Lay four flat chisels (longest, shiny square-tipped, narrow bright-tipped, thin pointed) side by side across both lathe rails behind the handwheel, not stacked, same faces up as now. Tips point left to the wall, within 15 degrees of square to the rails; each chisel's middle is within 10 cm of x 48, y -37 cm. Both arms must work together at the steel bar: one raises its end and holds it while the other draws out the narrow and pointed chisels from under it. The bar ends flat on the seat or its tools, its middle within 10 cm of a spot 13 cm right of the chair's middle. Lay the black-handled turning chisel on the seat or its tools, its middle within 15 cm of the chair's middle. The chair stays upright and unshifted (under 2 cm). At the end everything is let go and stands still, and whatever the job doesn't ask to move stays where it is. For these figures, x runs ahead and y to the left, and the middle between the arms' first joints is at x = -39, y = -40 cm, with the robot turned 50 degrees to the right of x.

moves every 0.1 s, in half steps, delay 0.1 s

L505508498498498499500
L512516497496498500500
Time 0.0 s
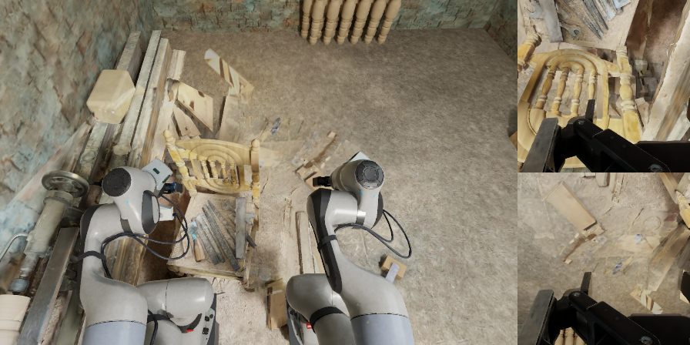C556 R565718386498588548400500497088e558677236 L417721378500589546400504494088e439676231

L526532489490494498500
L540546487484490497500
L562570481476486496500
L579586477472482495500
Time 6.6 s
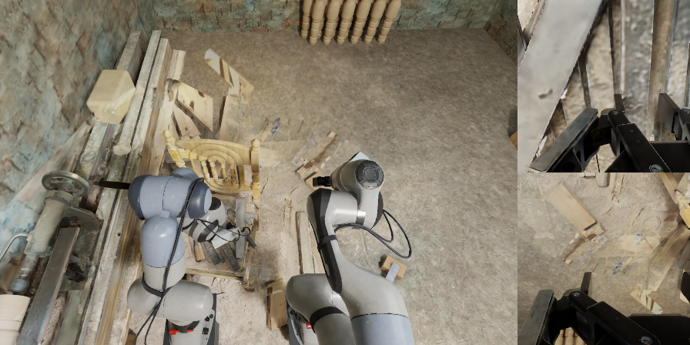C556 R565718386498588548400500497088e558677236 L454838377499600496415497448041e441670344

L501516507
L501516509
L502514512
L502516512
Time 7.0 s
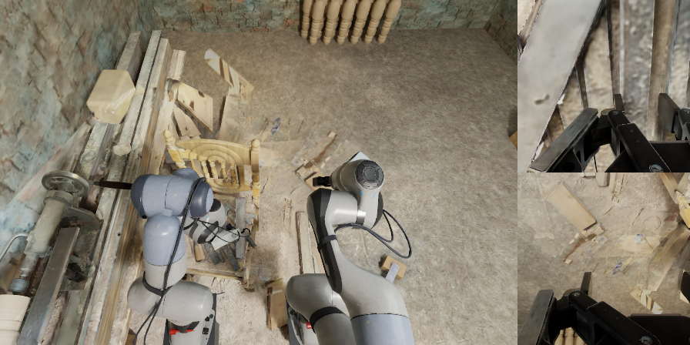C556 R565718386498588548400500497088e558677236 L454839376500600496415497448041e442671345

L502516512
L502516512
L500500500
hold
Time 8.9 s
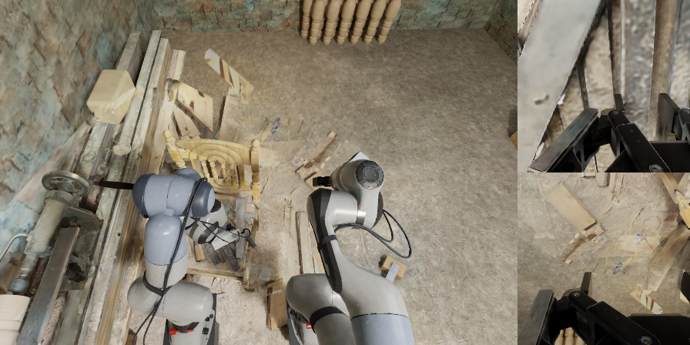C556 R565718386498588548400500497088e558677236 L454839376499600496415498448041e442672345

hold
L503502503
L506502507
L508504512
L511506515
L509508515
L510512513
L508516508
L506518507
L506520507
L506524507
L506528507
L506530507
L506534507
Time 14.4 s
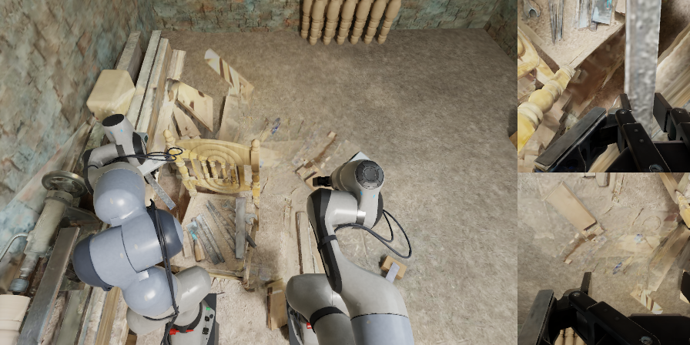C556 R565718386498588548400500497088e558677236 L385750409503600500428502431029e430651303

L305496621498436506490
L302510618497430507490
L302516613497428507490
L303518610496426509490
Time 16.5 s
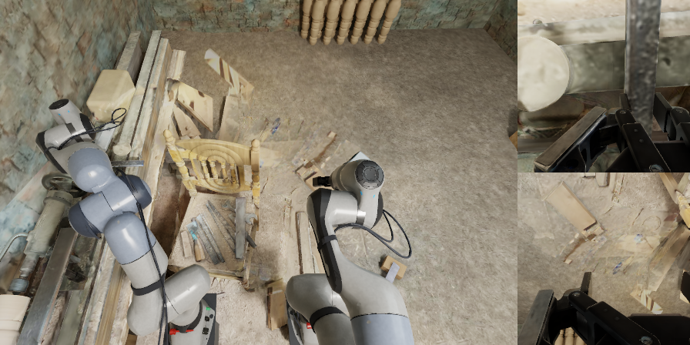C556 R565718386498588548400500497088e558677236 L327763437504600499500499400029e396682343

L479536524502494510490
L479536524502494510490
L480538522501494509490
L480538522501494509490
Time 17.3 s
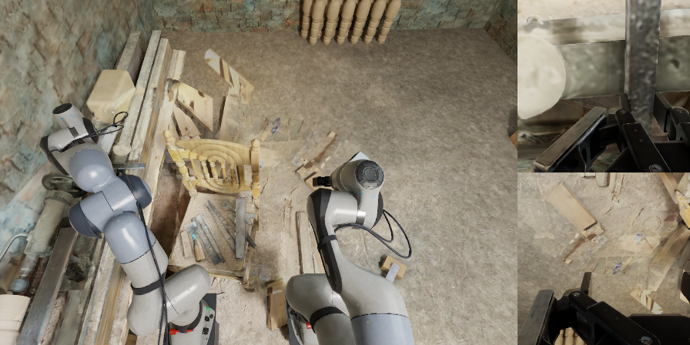C556 R565718386498588548400500497088e558677236 L326769437504600499500499400029e395683343

L482534523501494509490
L482528523501494509490
L480528522501494509490
L480528522501494509490
L480528522501494509490
L480528522501494509490
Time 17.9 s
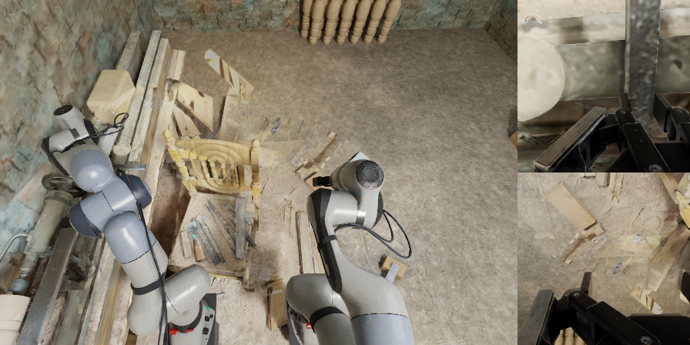C556 R565718386498588548400500497088e558677236 L326770438504600499501499400029e395684344

L482526521501494507490
L487520516500496504490
L488520512
L491520511
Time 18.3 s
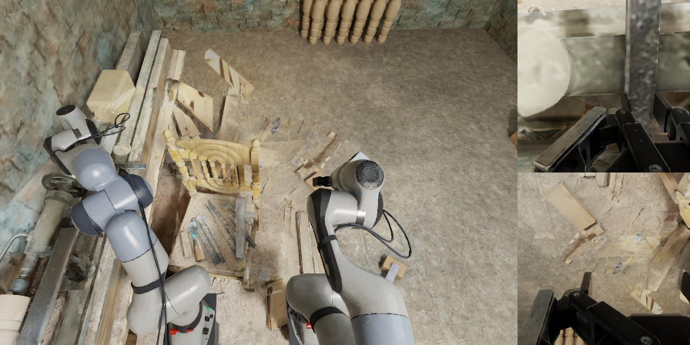C556 R565718386498588548400500497088e558677236 L325771439501600500503500400029e396685345

L492518508
L496518505
L497518501
L499518497
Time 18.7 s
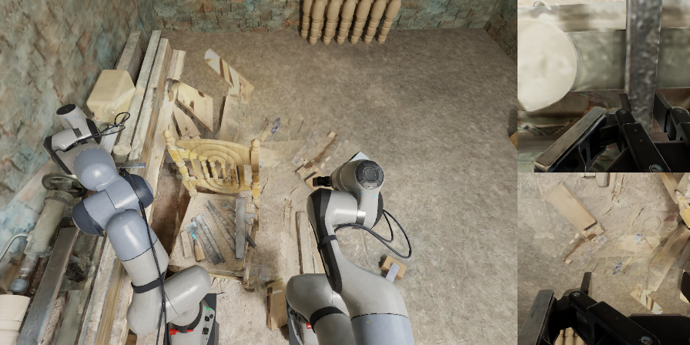C556 R565718386498588548400500497088e558677236 L324771440500600500504500400029e396686345

L501518498
L502518496
L501508498
L500498500
L500498500498502499514
L501498498498502499511
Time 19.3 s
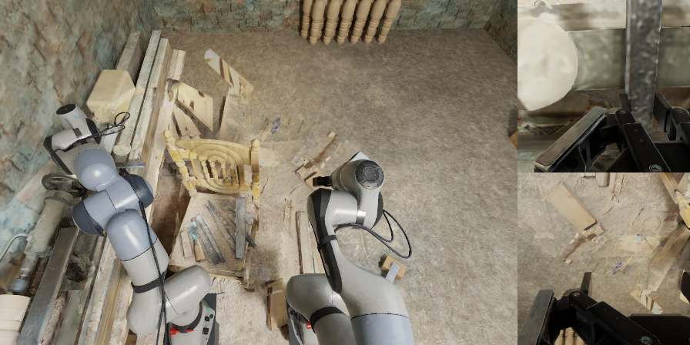C556 R565718386498588548400500497088e558677236 L324771441500600500504500400029e395686346

L502498496498502499511
L502498494498502499506
L505488493
L507478490
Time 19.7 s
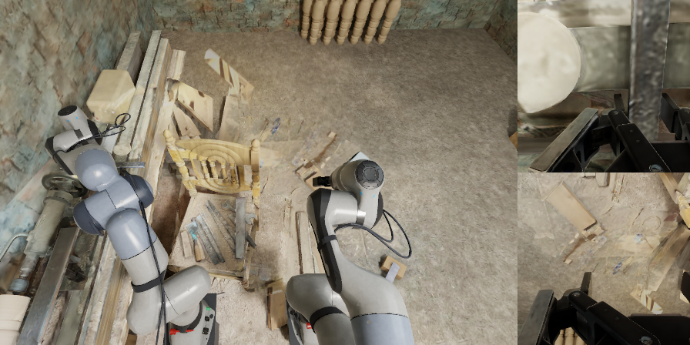C556 R565718386498588548400500497088e558677236 L323774442500600500504500400040e395688347

L507474490
L508478486
L508484486
L508492486
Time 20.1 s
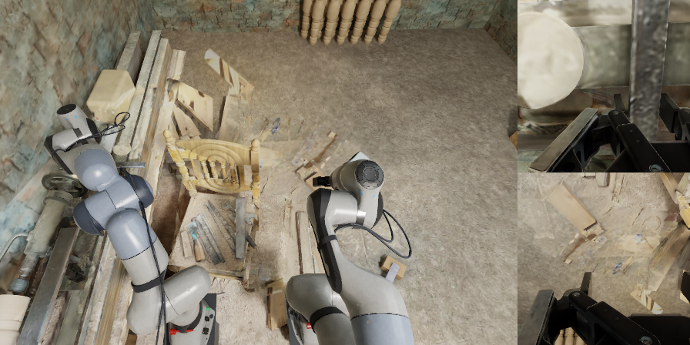C556 R565718386498588548400500497088e558677236 L323772442500600501504501400040e395688346

L507498490
L504496491
L503490493
L505464493
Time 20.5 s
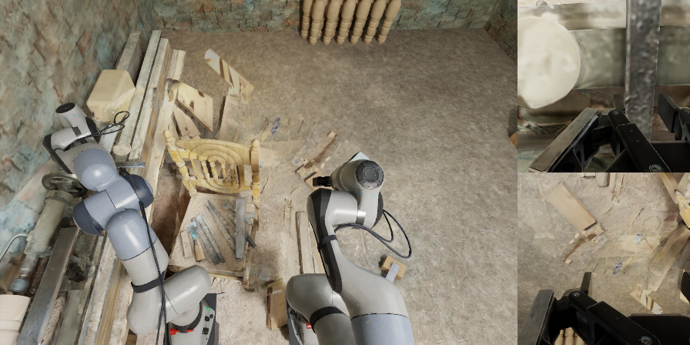C556 R565718386498588548400500497088e558677236 L324770441500600500503500400040e395686346

L506440492
L536428481500518500500
L565424469500532500500
L605448452500548500500
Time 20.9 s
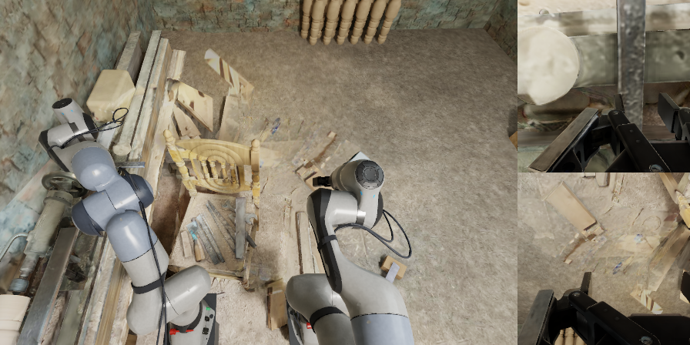C556 R565718386498588548400500497088e558677236 L327761439501600500497500400040e399681342

L639472435500560500500
L657492423499568502500
L663500418501570503500
L664504411500572504500
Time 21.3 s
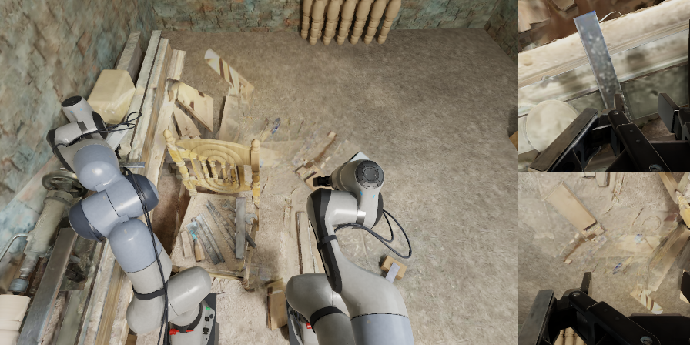C556 R565718386498588548400500497088e558677236 L344757433503600499470500405040e407669334

L661504412502572505500
L658516415503568508500
L655528418503564508500
L650550425503554508500
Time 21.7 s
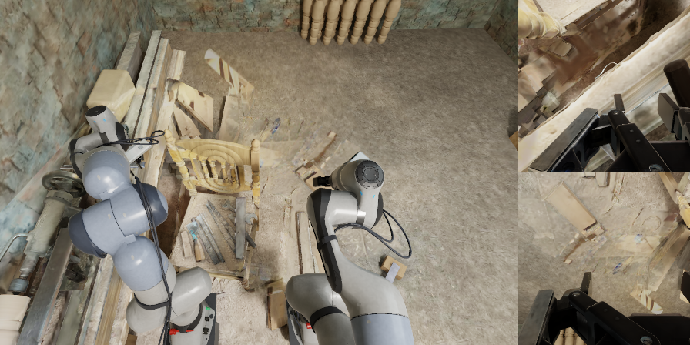C556 R565718386498588548400500497088e558677236 L373759420504600498436501424040e420657319

L643564430503546508500
L632584441505534509500
L623598450506526507500
L617608456506518507495
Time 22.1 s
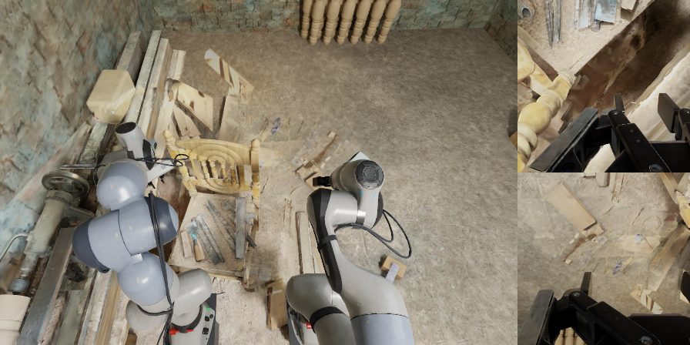C556 R565718386498588548400500497088e558677236 L392769411503600498423501436040e427653311

L612614461504514506495
L611614465505508504494
L611614469505506504500
L611614465505504504500
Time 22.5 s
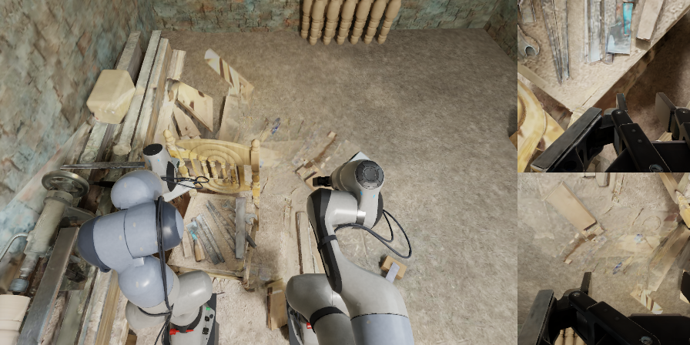C556 R565718386498588548400500497088e558677236 L412789402502600498418500443035e431653311

L610618460503504503500
L608614446
L606608434500504504500
L600598419
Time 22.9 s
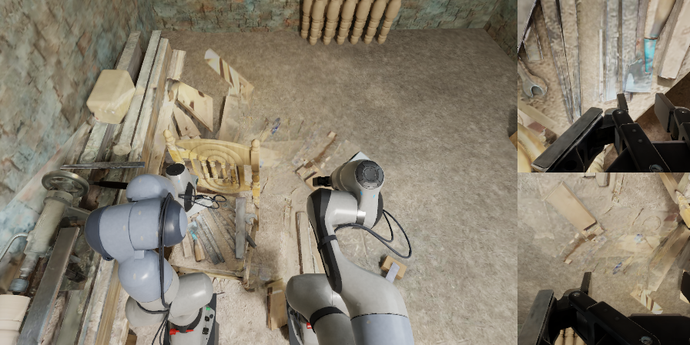C556 R565718386498588548400500497088e558677236 L427804393501600497417499444034e432654316

L596590408499504502500
L579592421
L563598438
L540600472
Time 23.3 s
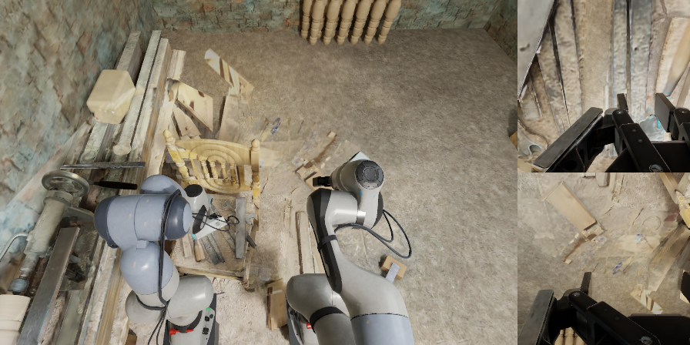C556 R565718386498588548400500497088e558677236 L440820376499600495416496446034e433658325

L524600495
L515584511
L511566520
L511540524
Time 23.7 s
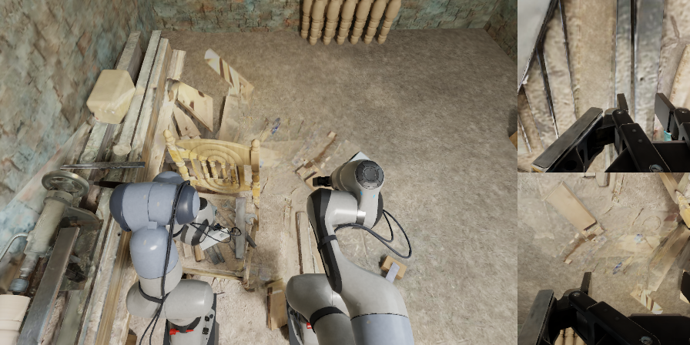C556 R565718386498588548400500497088e558677236 L442832372499600495416496446034e435664336

L512520527
L511508524
L512502523
L511502520
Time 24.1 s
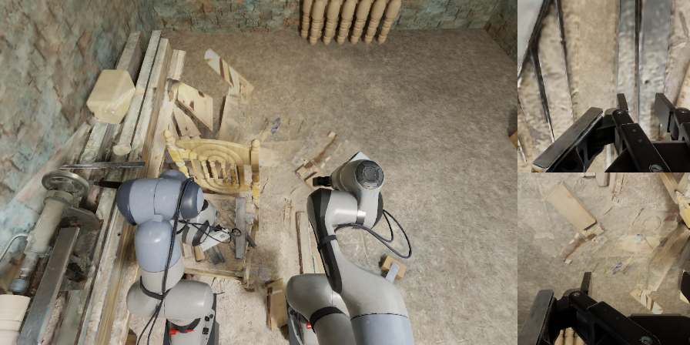C556 R565718386498588548400500497088e558677236 L442835372499600494416496446034e436667340

L513502521
L510504517
L508504512
L505506504
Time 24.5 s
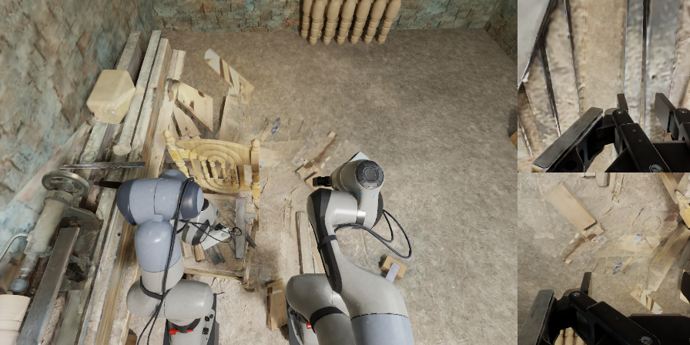C556 R565718386498588548400500497088e558677236 L443834375500600496416498446034e436667340

L502506501
L501504498
hold
hold
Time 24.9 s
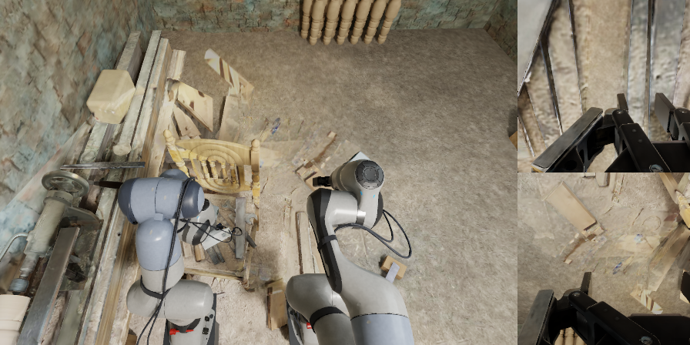C556 R565718386498588548400500497088e558677236 L444835375500600496416498446034e436667341

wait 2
L499504502
L501510503
L502512501
L504516502
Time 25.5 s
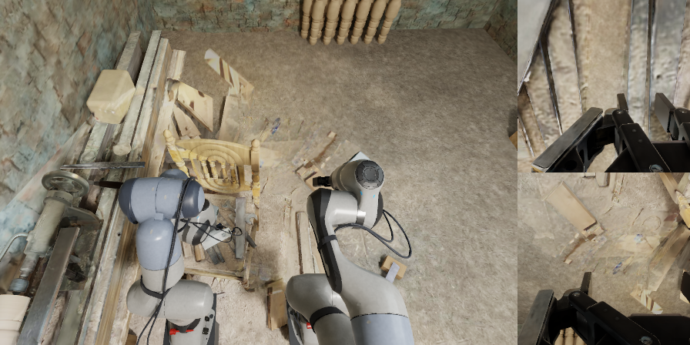C556 R565718386498588548400500497088e558677236 L443836375500600497416498446034e436668342

L504518502
L502518501
L502516501
L500514500
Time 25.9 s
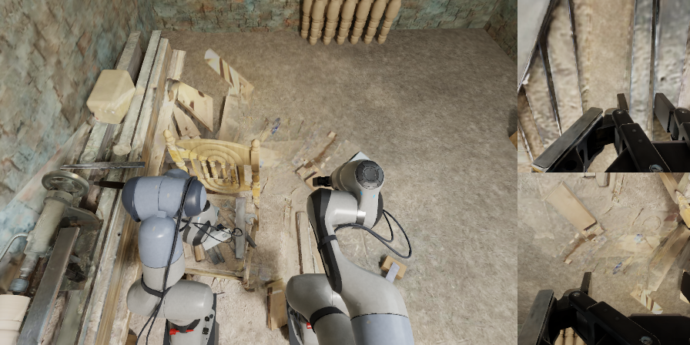C556 R565718386498588548400500497088e558677236 L444838375500600497416498446034e437670343

L500514500
L500512500
L500512500
L500512500
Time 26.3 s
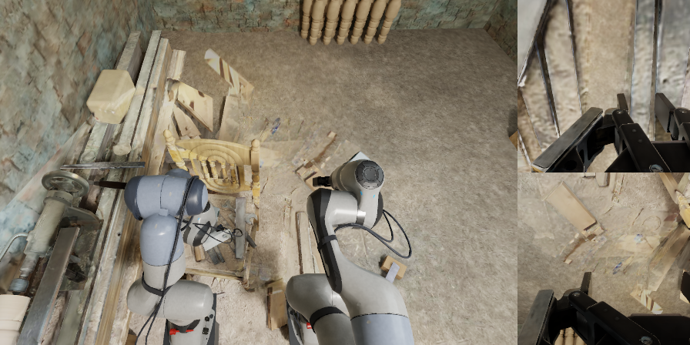C556 R565718386498588548400500497088e558677236 L444839375500600497416498446034e438671345

L500512500
L500516500
L500500500
hold
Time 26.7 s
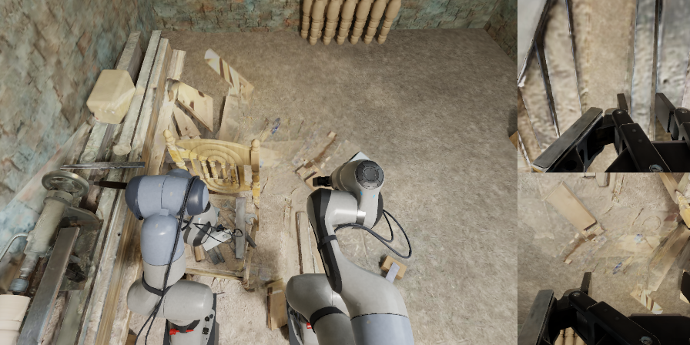C556 R565718386498588548400500497088e558677236 L444839375500600497416498446034e438671345

L500498500
L500496500
hold
L504498502
L509498504
L512498507
L516500509
L519502510
L520504509
L514508502
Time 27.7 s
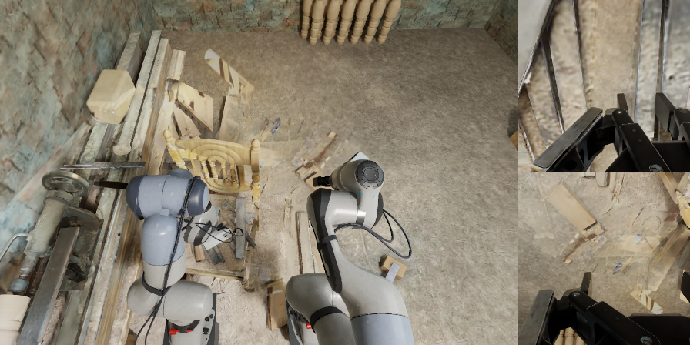C556 R565718386498588548400500497088e558677236 L445839377500600498416498446034e439671345

L512510498
L508514497
L508514497
L506514496
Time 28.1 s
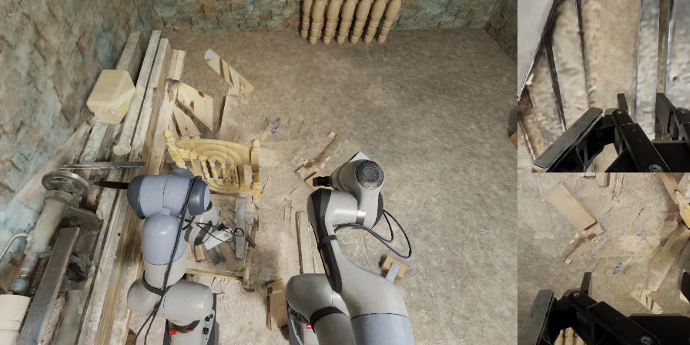C556 R565718386498588548400500497088e558677236 L445840377499600497415498447034e439672346

L503514497
L502516494
L502518494
L502520494
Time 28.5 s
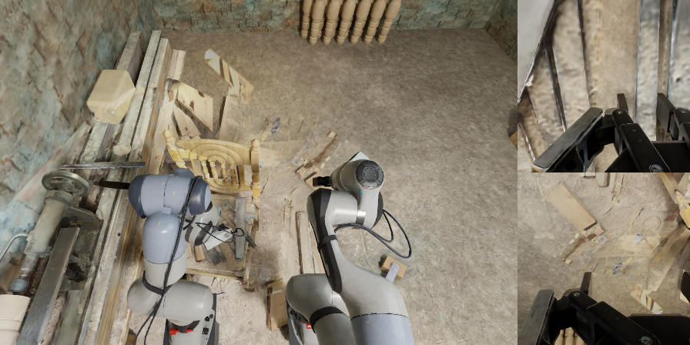C556 R565718386498588548400500497088e558677236 L446841377500600497415498447034e439672346

L501522494
L501526494
L501528494
L501532494
L500500500500500500500
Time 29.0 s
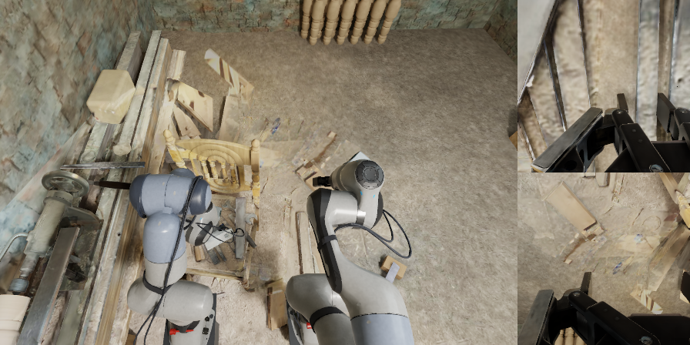C556 R565718386498588548400500497088e558677236 L446841377500600498415498447034e440673347

hold
L500498500
L501496498
L499494497
L499492497
L499492497
L499486497
L499478497
L499478497500500500466
L499478497500500500466
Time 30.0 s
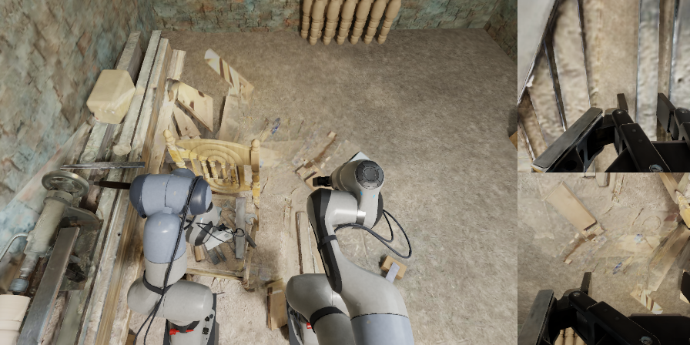C556 R565718386498588548400500497088e558677236 L446841377500600498415498447034e440673347

L499478497500500500467
L501482494500500500479
L501482494500500500479
L501482494500500500479
